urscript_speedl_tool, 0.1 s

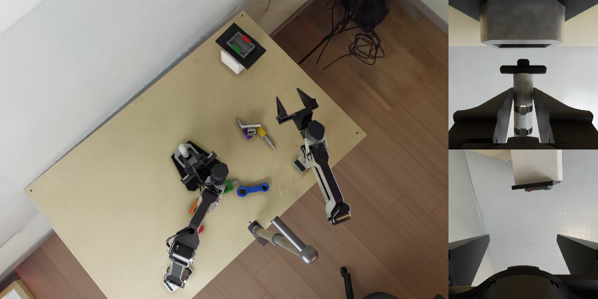R 245 1325 465, -43 1 90, -90 -12 -42, 88. L -146 1389 250, -65 26 71, -74 0 -67, 26. Camera 1495, 0 98 19, 100 0 0

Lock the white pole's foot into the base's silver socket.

speedl(in_tool([0.000, 0.000, 0.000, 0.00, 0.00, 0.00]), a=5) # right
rq_move(0) # right
speedl(in_tool([0.007, 0.000, 0.001, 0.00, 0.00, 0.00]), a=5) # left
rq_move(224) # left
